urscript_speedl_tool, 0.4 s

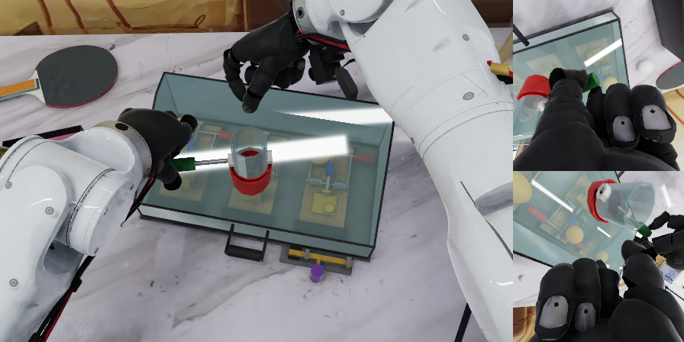R -29 522 395, -37 71 -60, 20 -57 -80, 36, tips -60 -107 191, -49 -154 203, -50 -116 104, -25 -109 113, -14 -107 107. L -135 561 321, 24 97 4, -14 0 99, 14, tips -15 124 206, -5 135 201, -23 116 122, -2 109 119, 11 106 111. Camera 698, -3 88 48, 100 4 0

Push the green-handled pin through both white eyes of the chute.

speedl(in_tool([0.000, 0.000, 0.000, 0.00, 0.00, 0.00]), a=5) # right
rq_move(147) # right
set_thumb([0.000, 0.000, 0.000]) # right
set_index([0.000, 0.000, 0.000]) # right
set_middle([0.000, 0.000, 0.000]) # right
set_ring([0.000, 0.000, 0.000]) # right
set_little([0.000, 0.000, 0.000]) # right
speedl(in_tool([-0.022, 0.000, 0.005, 0.00, 0.00, 0.00]), a=5) # left
rq_move(255) # left
set_thumb([0.000, 0.000, 0.000]) # left
set_index([0.000, 0.000, 0.000]) # left
set_middle([0.000, 0.000, 0.000]) # left
set_ring([0.000, 0.000, 0.000]) # left
set_little([0.000, 0.000, 0.000]) # left
